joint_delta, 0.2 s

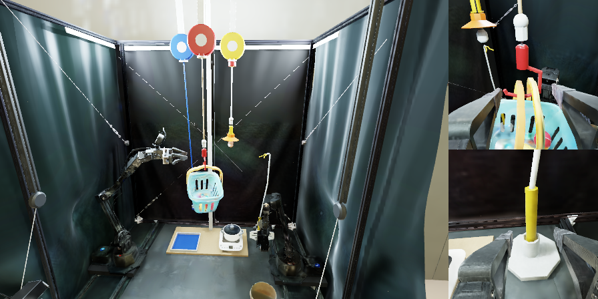R joints -15 15 74 76 -85 1, 255 -334 118, 100 0 -8, 0 -100 -2, 49. L joints -6 -20 -29 28 50 -18, 45 100 681, 27 -96 1, -96 -27 -2, 59. Camera -999 -168 1026, 96 6 -28, 6 -100 1

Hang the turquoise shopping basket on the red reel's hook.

R500500500500500500501 L499507502496503503501
